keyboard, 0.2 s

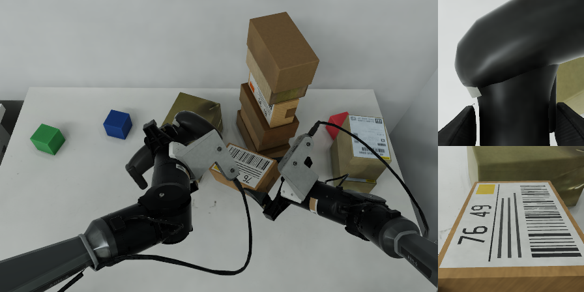R 104 648 353, -67 49 56, 58 -12 80, 78. L -74 551 374, -10 50 86, 49 78 -40, 54. Camera 779, 2 83 55, 100 -3 0

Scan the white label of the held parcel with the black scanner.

R> d9 r1 s5 e3 j1 x41 L> d1 f5 s5 k1 q1 l2 x40
